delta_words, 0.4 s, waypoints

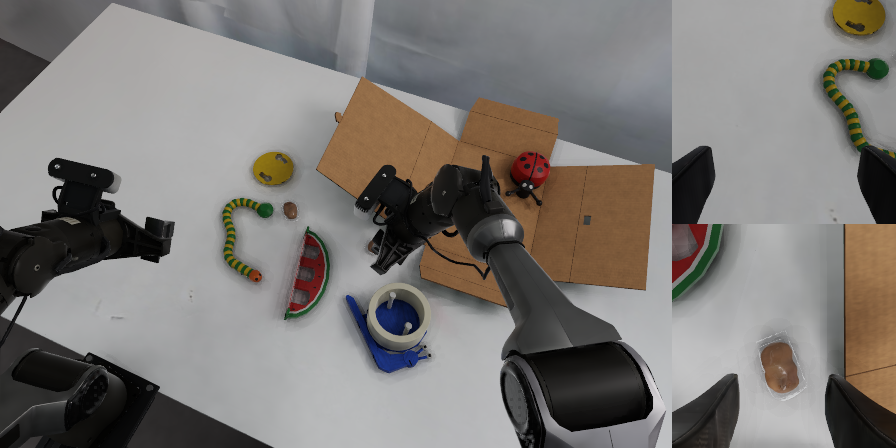R 81 676 359, -31 92 22, 56 -1 83, 45. L -273 580 331, 16 77 62, 97 0 -26, 81. Camera 732, 0 87 49, 100 0 0

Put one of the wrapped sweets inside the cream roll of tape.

R left 10 down 44 away 4 tipnear 1 ccw 2 close 1 L right 0 tipaway 0 open 1
